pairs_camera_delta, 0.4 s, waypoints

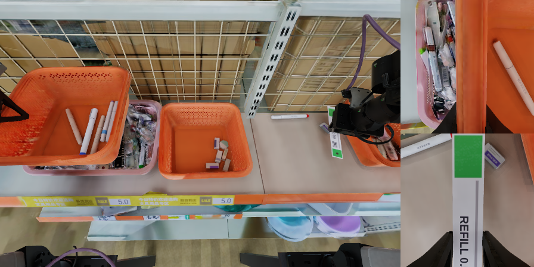R 389 -13 519, 10 24 97, 96 23 -16, 25. L -407 -39 408, 19 18 97, 98 -15 -16, 13. Camera 553, 1 -53 -85

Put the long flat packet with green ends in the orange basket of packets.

R: position x=+142 y=-44 z=-36 rotation rx=+2.2 ry=+6.7 rz=+11.0 grip=-25 | L: position x=+0 y=+0 z=+0 rotation rx=+0.0 ry=+0.1 rz=-0.1 grip=-13
